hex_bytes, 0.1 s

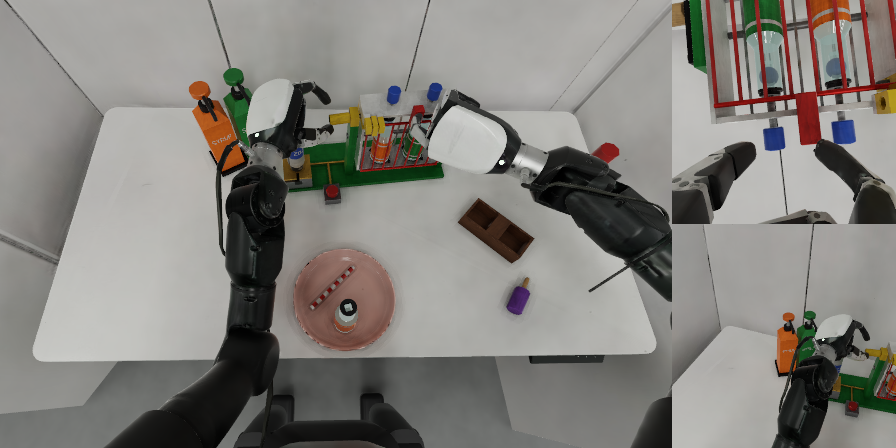R 182 474 402, -7 38 92, -99 -10 -3, 42, tips 4 117 185, 6 182 179, 0 118 110, -25 125 117, -49 124 113. L -3 501 432, 67 62 42, -11 -47 87, 35, tips 5 123 190, 4 175 185, 10 119 114, 34 124 118, 58 125 113. Camera 717, 3 92 40, 100 -3 0

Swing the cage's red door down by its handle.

80582380E7FE7FB7DD93E80080080080080080080080080080080080080080080080080080080080080093C800800800800800800800800800800800800800800800
